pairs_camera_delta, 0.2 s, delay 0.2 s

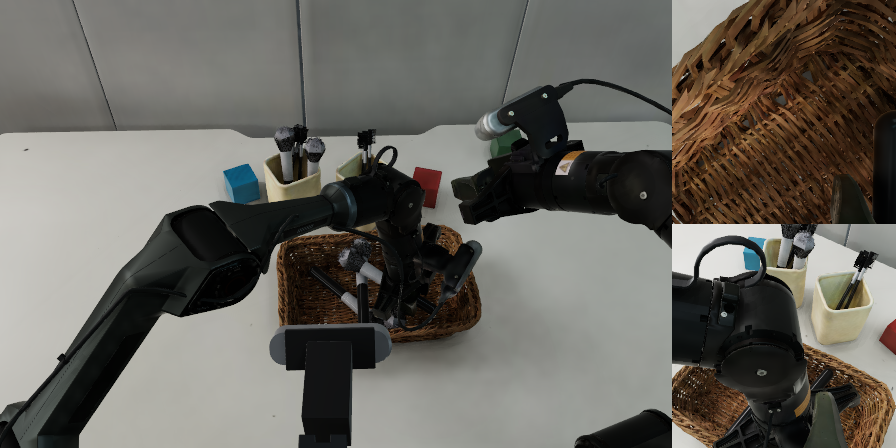R 163 -53 707, -46 -9 88, 82 -43 38, 49. L 117 110 925, 22 66 72, -53 70 -48, 34. Camera 834, 0 -66 -75

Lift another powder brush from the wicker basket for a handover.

R: rotation rx=-0.1 ry=+0.0 rz=-0.1 grip=+1 | L: position x=+2 y=+2 z=-1 rotation rx=+0.9 ry=+0.5 rz=+0.9 grip=-34
